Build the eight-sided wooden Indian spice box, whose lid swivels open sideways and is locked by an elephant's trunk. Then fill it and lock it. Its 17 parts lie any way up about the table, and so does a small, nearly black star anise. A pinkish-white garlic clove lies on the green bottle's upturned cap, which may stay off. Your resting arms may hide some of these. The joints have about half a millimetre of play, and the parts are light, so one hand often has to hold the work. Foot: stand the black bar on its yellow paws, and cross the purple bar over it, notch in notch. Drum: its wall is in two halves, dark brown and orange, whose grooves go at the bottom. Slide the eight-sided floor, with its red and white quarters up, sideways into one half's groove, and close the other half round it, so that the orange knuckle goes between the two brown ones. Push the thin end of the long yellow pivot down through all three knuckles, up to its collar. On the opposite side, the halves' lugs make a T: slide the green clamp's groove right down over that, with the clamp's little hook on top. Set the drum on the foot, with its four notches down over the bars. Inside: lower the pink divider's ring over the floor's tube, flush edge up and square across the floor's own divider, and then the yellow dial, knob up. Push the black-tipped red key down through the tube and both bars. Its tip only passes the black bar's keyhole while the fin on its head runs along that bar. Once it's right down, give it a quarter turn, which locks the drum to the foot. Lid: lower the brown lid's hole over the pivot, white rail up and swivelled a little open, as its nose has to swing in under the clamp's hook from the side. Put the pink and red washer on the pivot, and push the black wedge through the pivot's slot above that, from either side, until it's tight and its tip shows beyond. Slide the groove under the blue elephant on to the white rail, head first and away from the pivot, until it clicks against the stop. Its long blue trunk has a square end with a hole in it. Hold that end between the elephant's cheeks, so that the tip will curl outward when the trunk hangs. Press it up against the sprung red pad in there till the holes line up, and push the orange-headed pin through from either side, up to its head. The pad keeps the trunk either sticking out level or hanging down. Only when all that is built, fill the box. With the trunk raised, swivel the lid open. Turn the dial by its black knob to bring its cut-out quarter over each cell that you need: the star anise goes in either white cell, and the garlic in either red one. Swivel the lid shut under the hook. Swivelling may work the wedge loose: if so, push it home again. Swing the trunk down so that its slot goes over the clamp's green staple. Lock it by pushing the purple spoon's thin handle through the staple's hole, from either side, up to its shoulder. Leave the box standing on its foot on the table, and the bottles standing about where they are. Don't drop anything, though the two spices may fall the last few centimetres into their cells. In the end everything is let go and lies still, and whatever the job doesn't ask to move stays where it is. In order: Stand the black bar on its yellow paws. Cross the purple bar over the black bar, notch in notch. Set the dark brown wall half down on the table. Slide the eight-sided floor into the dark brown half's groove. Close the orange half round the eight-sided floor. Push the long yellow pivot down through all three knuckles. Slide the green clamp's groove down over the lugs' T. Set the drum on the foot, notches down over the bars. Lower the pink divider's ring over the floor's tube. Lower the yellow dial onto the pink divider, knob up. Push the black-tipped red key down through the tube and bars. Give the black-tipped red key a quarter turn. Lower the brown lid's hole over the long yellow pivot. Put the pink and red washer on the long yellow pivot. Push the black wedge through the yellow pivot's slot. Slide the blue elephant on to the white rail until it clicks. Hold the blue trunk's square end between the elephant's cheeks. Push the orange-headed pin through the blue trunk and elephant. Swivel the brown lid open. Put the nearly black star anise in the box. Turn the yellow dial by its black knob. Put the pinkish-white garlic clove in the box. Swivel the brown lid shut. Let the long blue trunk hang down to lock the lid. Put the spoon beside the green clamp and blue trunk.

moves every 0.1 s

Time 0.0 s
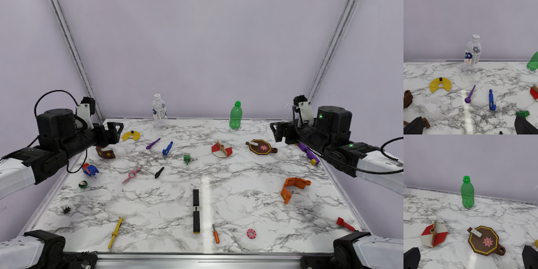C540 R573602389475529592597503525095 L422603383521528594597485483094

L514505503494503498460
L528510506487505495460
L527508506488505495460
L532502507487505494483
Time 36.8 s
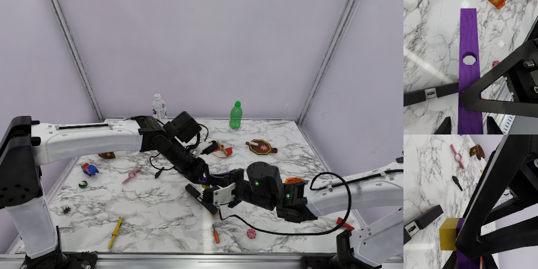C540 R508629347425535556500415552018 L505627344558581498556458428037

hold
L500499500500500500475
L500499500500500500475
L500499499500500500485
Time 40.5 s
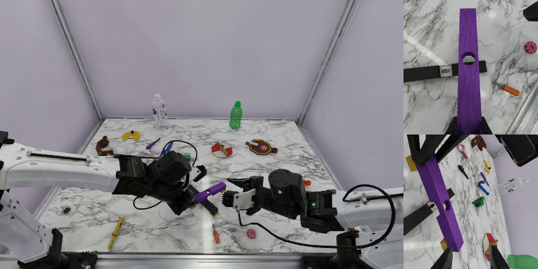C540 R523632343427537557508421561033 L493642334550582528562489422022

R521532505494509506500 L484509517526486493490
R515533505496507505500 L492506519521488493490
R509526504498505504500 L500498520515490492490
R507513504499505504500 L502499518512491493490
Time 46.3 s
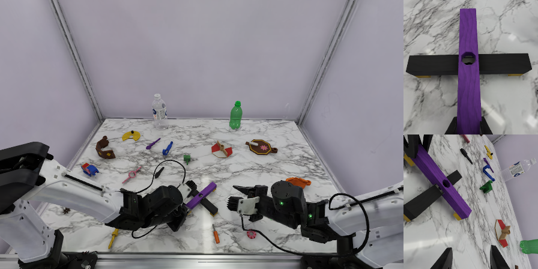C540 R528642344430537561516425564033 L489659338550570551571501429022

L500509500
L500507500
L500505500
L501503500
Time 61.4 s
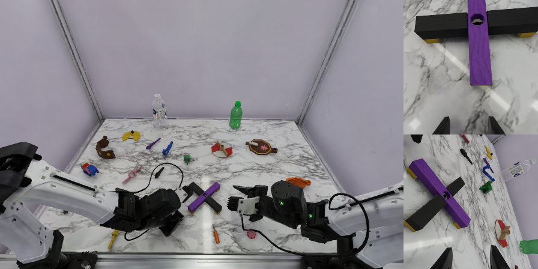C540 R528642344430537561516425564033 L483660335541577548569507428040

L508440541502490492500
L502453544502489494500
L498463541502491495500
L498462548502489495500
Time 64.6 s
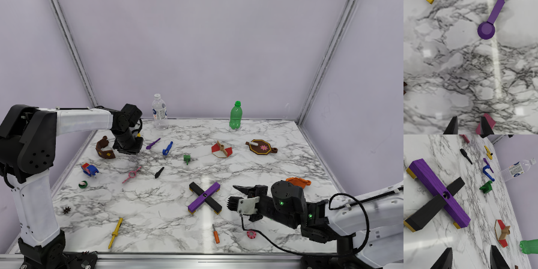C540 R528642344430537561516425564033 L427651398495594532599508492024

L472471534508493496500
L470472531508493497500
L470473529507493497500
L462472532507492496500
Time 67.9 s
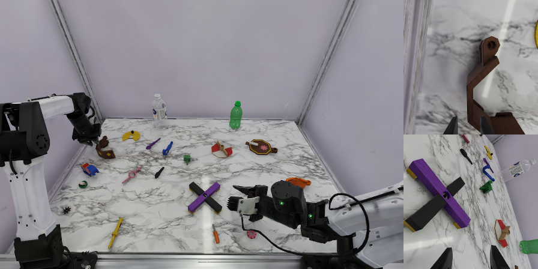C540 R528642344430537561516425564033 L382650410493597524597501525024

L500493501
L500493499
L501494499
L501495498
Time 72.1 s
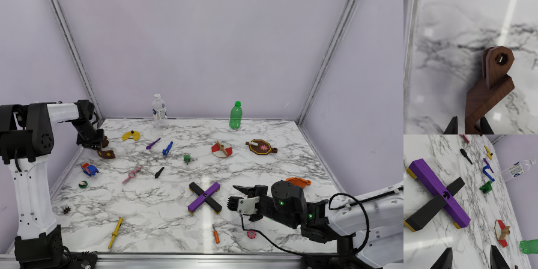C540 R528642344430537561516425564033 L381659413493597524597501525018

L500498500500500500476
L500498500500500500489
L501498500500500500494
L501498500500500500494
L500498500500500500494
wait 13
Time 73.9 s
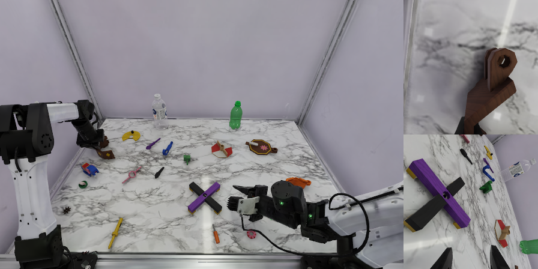C540 R528642344430537561516425564033 L381659412493597524597501525007

hold
L500498502
L500498502
L500498503
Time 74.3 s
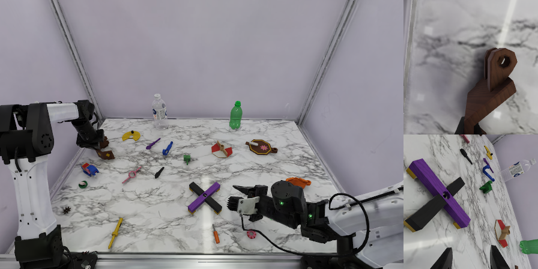C540 R528642344430537561516425564033 L381659412493597523597501525007

L500498503
L500498503
L500499503
L500499503
R502499509494504501500 L508486502502501500494
R504499518488509501500 L516474501501502500494
R506498523485512502500 L530474497501504500494
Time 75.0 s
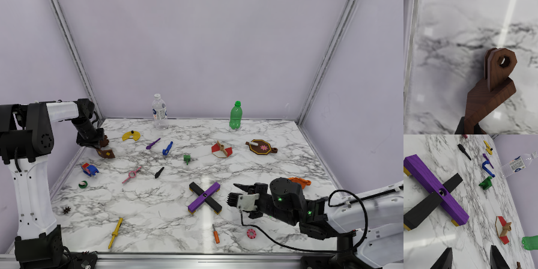C540 R528641348433540563519428566033 L383656413493597524597501524007

R507497520484512502500 L541478492500505500494
R509501515483511501500 L547487486499505500494
R508506507486507500500 L533498485497502499494
R509505507486507500500 L529508479495501499494
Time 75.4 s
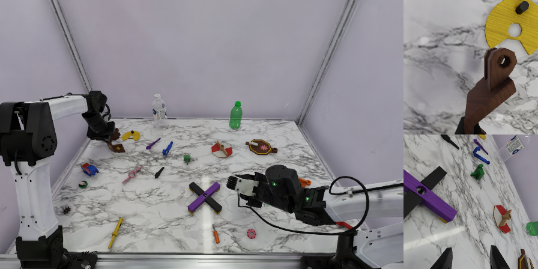C540 R530639353439546565529436572033 L398648413496596529599500516007

R510504507486508500500 L530511476494501500494
R511500510485510501500 L535510473494502500494
R508497508488508501500 L528506480496501501494
R509498506488508501500 L531504479496502500494
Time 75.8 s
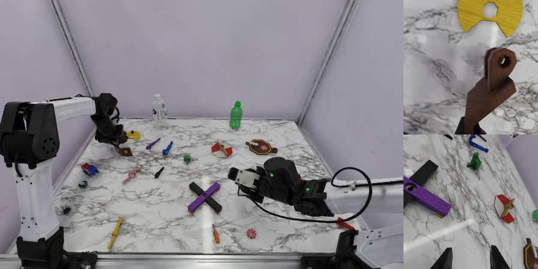C540 R533639357444552565536445575033 L408649409497596527599500512007

R512500505487509501500 L530506476496502500494
R515499507485510501500 L532508471495502501494
R511498505489508501500 L523508475495501501494
R512497504488508502500 L527507475496502501494
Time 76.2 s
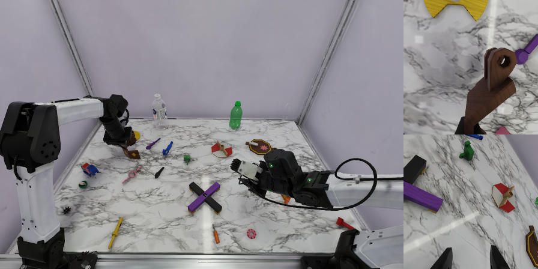C540 R536637360449558564543453577033 L419648405498596527600499508007

R513499502487509501500 L526508472496502501494
R516496504486511502500 L530509467495502502494
R512495503489509502500 L520508474496501502494
R514496500489509502500 L523507473497502501494
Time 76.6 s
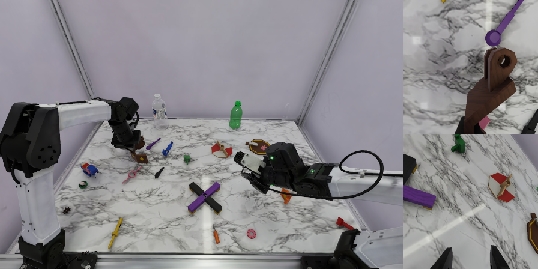C540 R540636362453563563551461577033 L429647399500597526600500502007

R516497499488510501500 L522509469496502502494
R518495501486511502500 L525510464496502502494
R514495500489509502500 L518508473497501502494
R515495498489509502500 L520509470497502502494
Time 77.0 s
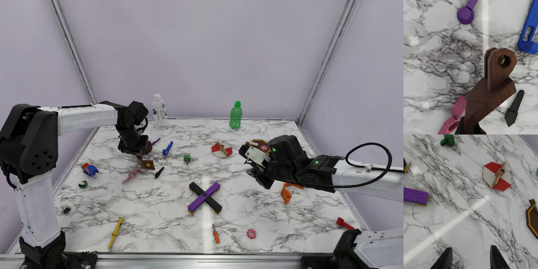C540 R544634364458567561560470574033 L438647391501597525600500497007

R516497495488510501500 L518509468497502502494
R519494497487512502500 L520511463497502503494
R515493498490509502500 L515509471498501502494
R516494496489510502500 L517509469498502502494
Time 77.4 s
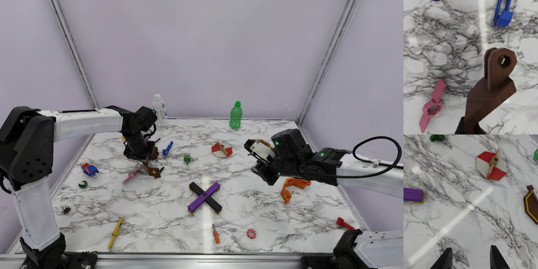C540 R548632364462572559567477570033 L446647383502597524600500492007

R518495493488510502500 L515510467498502502494
R520493493486512502500 L516511462498502503494
R516494494489509502500 L511510470498501503494
R516494491489510502500 L512510468498502502494
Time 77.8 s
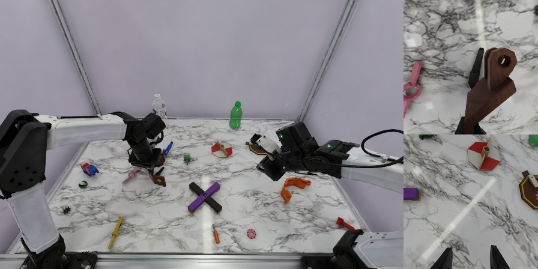C540 R553629365466576556575485565033 L454647373503597524599500487007

R518495489488510501500 L510512466498502503494
R521492489487512502500 L510513458498503504494
R517493491490510502500 L508511467498502503494
R517494489489510502500 L507511466499502503494
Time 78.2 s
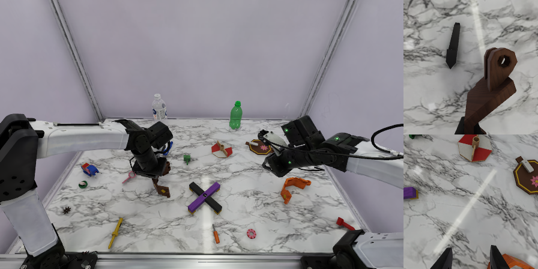C540 R558627364470579553581492558033 L460647363504597523598500481007

R518495486488511501500 L504512464499502503494
R521492486487513502500 L503514457498503504494
R516493488490510502500 L503513466498503504494
R511497488492506501500 L502512466499503503494
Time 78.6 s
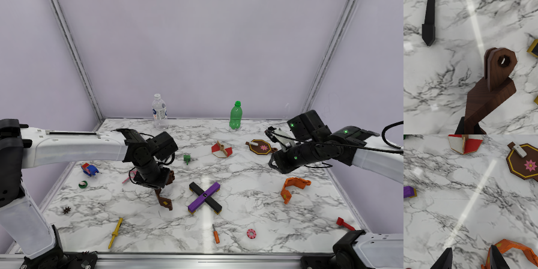C540 R562624362473583550587498549033 L464648353506597523597500475007

R506501489494503500500 L498514463499502504494
R504502492495501499500 L496516456499503505494
R503500494497501499500 L497513465499502504494
R502499496 L495514467500502504494
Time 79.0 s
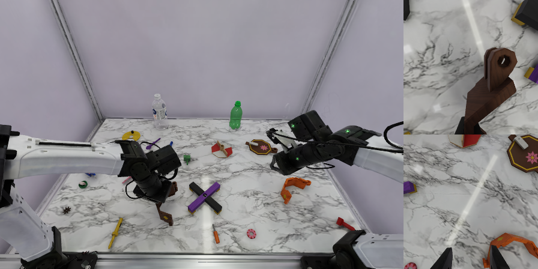C540 R563625361474584547588500548033 L467648341507597522595500469007

R502499497 L491515470500501504494
R501499498 L488516469500502505494
L491514471500502504494
L491513477500501504494
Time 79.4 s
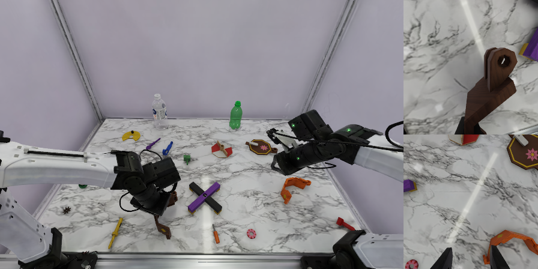C540 R564625360475585546588500548033 L467649332508597522594500465007

L489514487500499504494
L488517491500499505494
L488519493500499505494
L489520493500499505494
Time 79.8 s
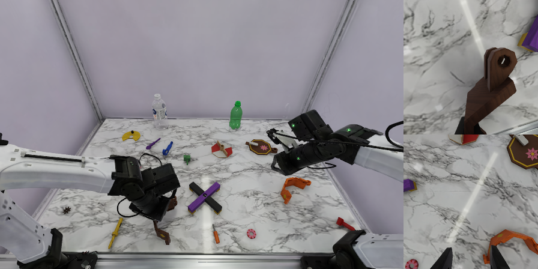C540 R564625360475585546588500548033 L467651330508597522593500464007

L489520492500500504494
L489520493501500504494
L489521493501500504494
L490518495501499504494
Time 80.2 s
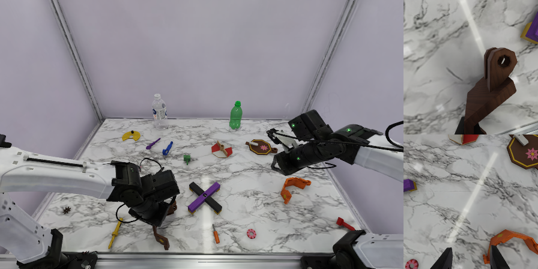C540 R564625360475585546588500548033 L466654327508597522593501463007

L490515497501499504494
L490513499500498504494
L488513499500499505494
L488513498500499505494
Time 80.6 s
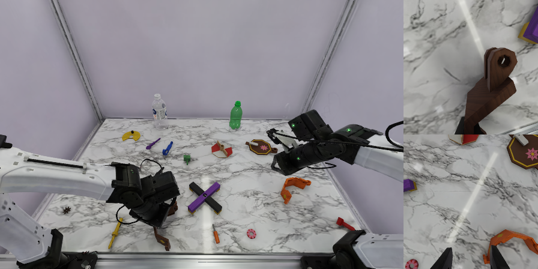C540 R564625360475585546588500548033 L467654327509597522593500463007

L488513498500499505494
L489512499500499505494
L493508499500499504494
L497505500
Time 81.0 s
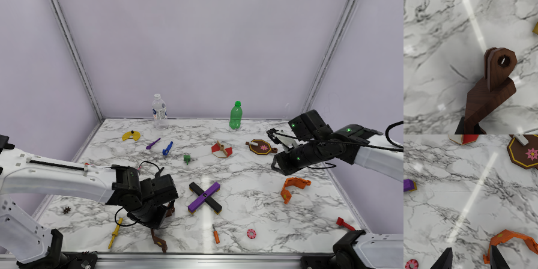C540 R564625360475585546588500548033 L464656327506597523593503464007

L498504500
L498503500
hold
hold
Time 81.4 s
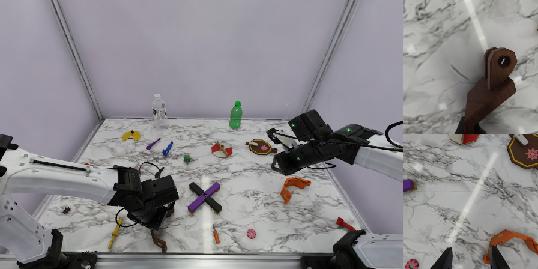C540 R564625360475585546588500548033 L464657327505597523593504464007

hold
L499503501
L499505503
L499507502
L501508501
L502505501
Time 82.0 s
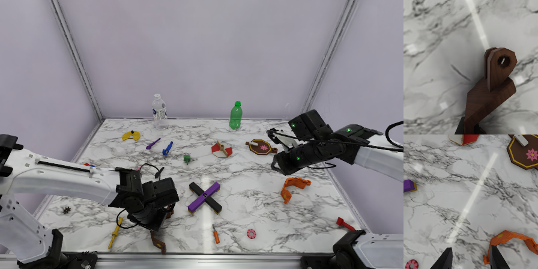C540 R563624360475585546588500548033 L463659327504597522593505464007

L502502501
L502502501
L501502501
L501502501
L501502501
L502502501
L501502501
L501502501
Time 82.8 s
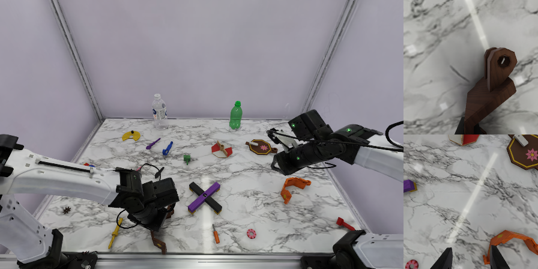C540 R563624360475585546588500548033 L464659327504597523593505463007

L501501501
hold
hold
hold
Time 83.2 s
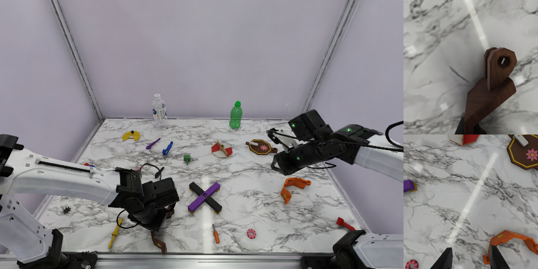C540 R563624360475585546588500548033 L464659327504597523593505463007

R492504512502500501487
R484509524505500502487
R483510526505500502491
R480513531507501503500
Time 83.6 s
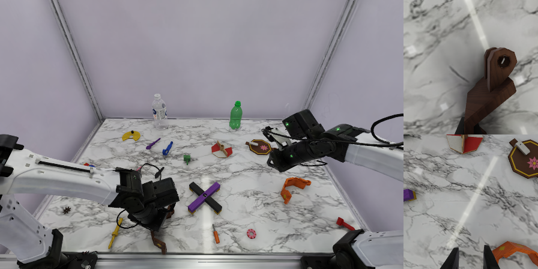C540 R560626366473583549588500548020 L464659327504597523593505463007

R479514534508501503500
R477517537509502503500
R477523538509503503500
R478525538510504503500
